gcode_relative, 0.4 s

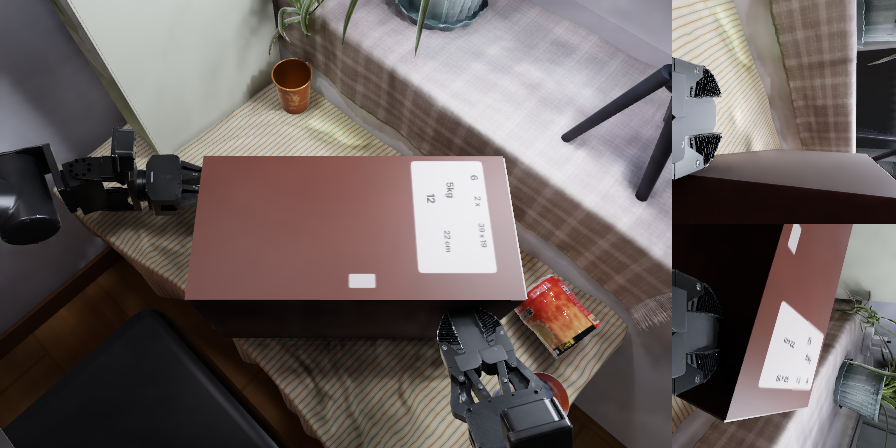R 395 -199 181, 54 75 -38, 83 -53 16, 0. L 382 181 65, 76 -61 -22, -62 -78 -1, 0. Camera 189 -185 768, 30 28 -91, 68 -73 0

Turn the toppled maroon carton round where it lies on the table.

T1 G91 G1 X3.4 Y-1.6 Z0.3 A0.5 B0.3 C0.4 S0.0
T2 G91 G1 X-8.5 Y-4.7 Z0.6 A0.3 B0.2 C-0.7 S0.0
